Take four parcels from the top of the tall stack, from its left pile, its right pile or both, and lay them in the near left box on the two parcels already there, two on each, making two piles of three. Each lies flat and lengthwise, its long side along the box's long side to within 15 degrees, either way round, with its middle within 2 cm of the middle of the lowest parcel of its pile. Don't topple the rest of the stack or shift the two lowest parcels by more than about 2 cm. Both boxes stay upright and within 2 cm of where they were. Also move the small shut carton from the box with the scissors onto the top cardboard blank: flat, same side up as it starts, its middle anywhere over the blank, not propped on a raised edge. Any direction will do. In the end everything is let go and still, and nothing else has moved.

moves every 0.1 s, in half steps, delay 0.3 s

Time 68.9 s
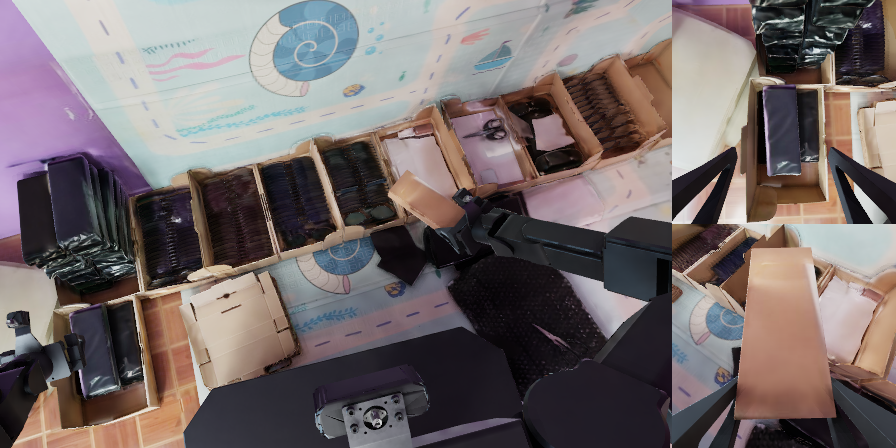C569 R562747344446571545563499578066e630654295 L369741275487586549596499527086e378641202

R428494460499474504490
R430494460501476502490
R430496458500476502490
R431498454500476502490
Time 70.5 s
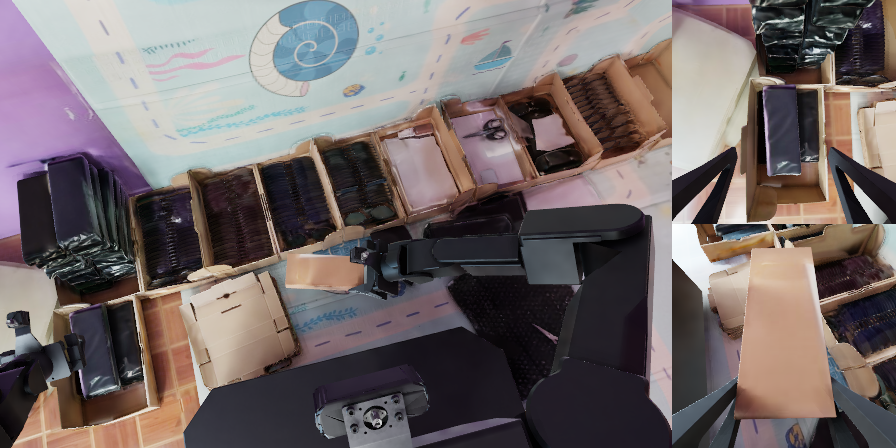C569 R509747311427569501503501600066e604666309 L369741275487586549596499527086e378641202

R442524467500486498490
R444532470500488498490
R446538470500490498490
R447544471500492498490
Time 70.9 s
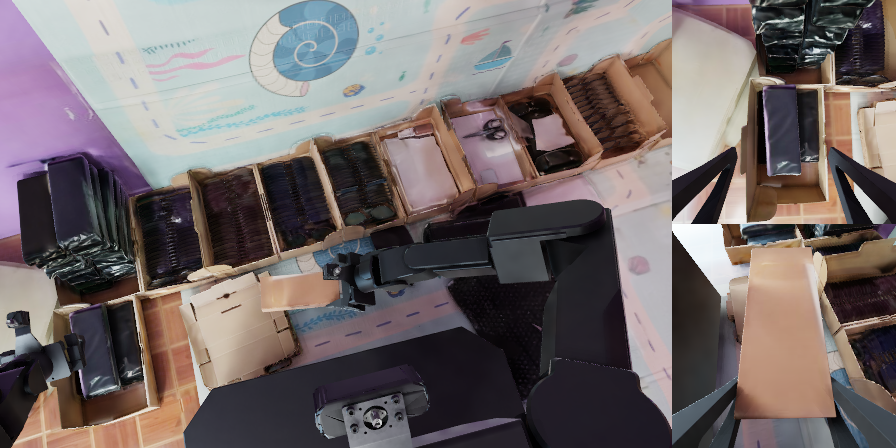C569 R496749304428568492490501600066e593669312 L369741275487586549596499527086e378641202

R453552466499494498490
R456558462
R457560467
R460558472
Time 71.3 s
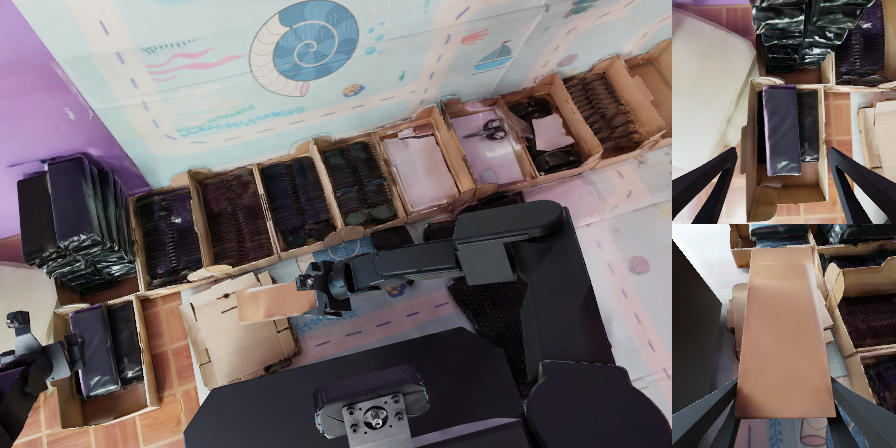C569 R484754300428568489483499599066e580674313 L369741275487586549596499527086e378641202

R466556477
R478546482
R485540486
R487534486
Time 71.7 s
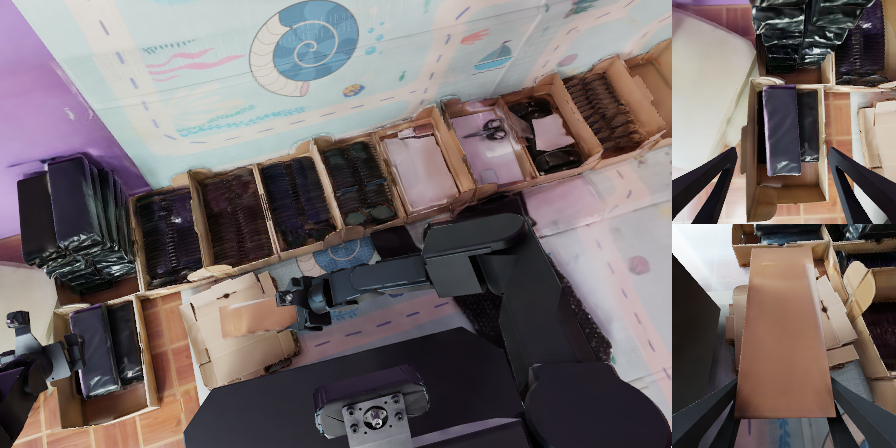C569 R475761295428568487482500598066e570680310 L369741275487586549596499527086e378641202

R487530485
R490526483
R495522486
R497522487
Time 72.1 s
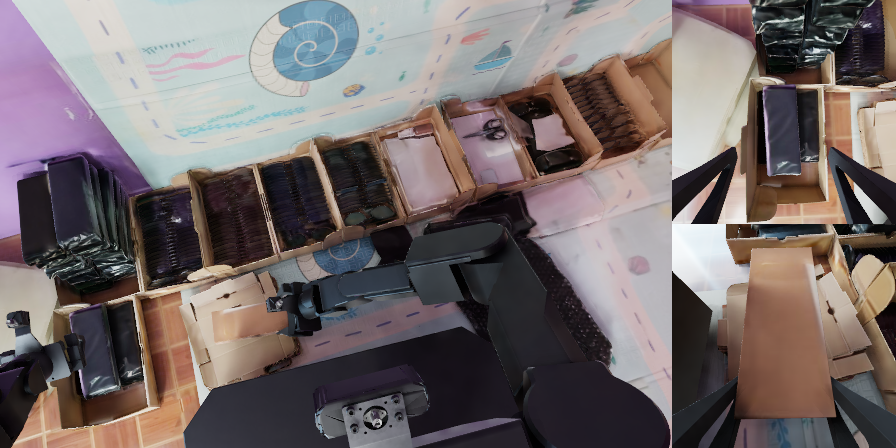C569 R470768293429569487482500598066e563684308 L369741275487586549596499527086e378641202

R497522487
R494522484
R496520483
R499516485
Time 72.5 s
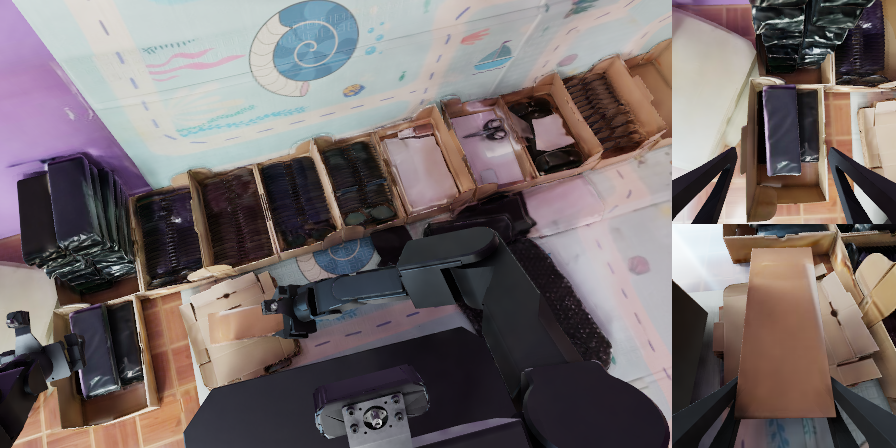C569 R467770293429569488483500598066e560686306 L369741275487586549596499527086e378641202

R505512489
R506512491
R507510489
R507510489
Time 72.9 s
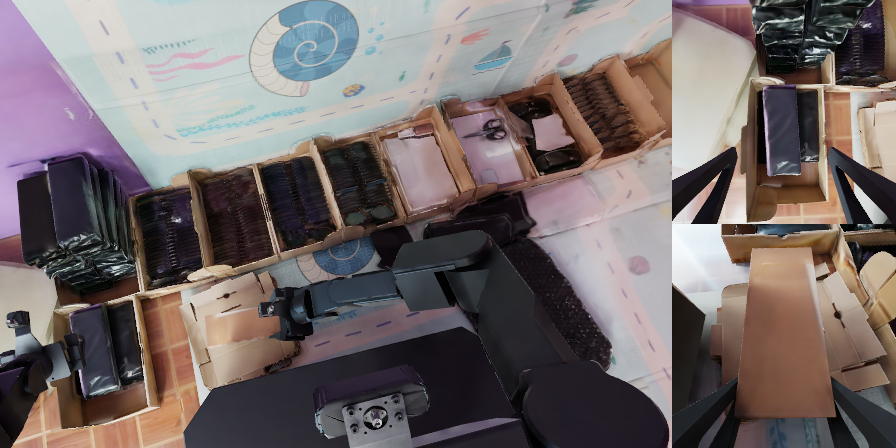C569 R466771292429569488483500599066e558687305 L369741275487586549596499527086e378641202

R504508491
R503504495
hold
hold
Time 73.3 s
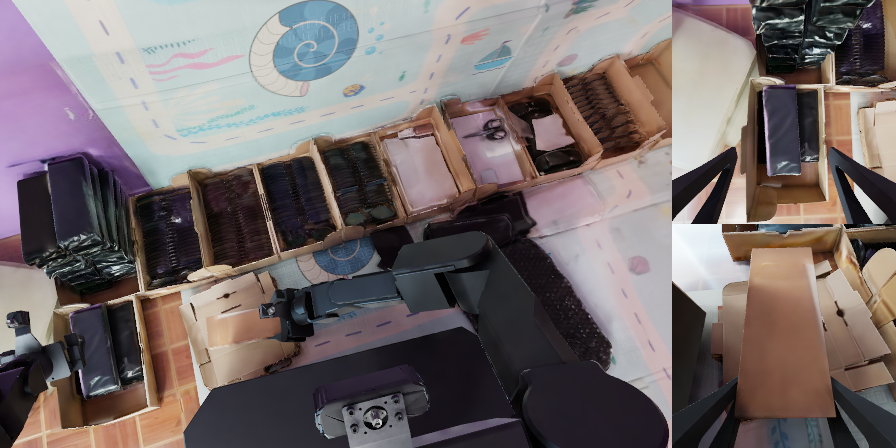C569 R466772291429569487483500598066e558687305 L369741275487586549596499527086e378641202

hold
R499518506500500498490
R498532510503500497490
R498536510
R499528504
R501524502
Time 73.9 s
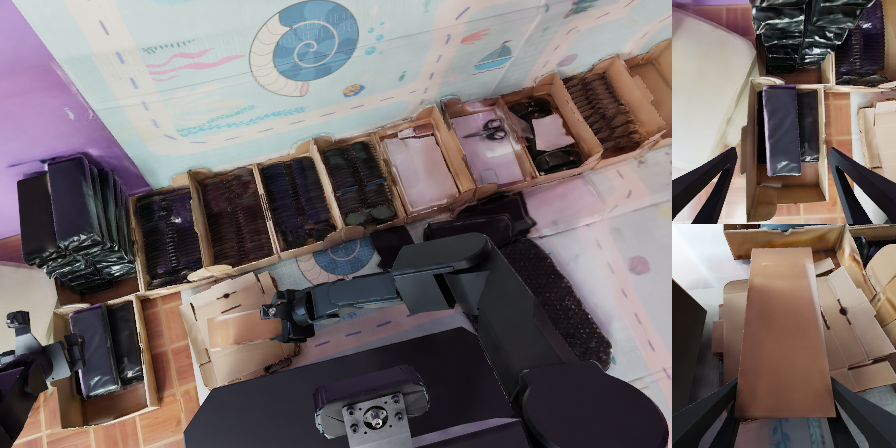C569 R466774291429569487482500598066e557688304 L369741275487586549596499527086e378641202

R501522504
R498514500
R496512499
R497512497
